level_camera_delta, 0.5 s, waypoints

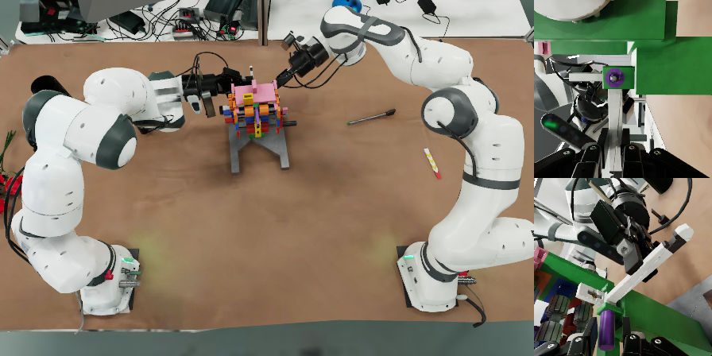R -1 927 708, -79 35 -51, -5 79 61, 30. L -62 932 754, 99 2 12, -2 100 -1, 14. Camera 1172, 0 92 39, 100 0 0

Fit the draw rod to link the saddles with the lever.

R506496500500499500499 L500500500500500500487
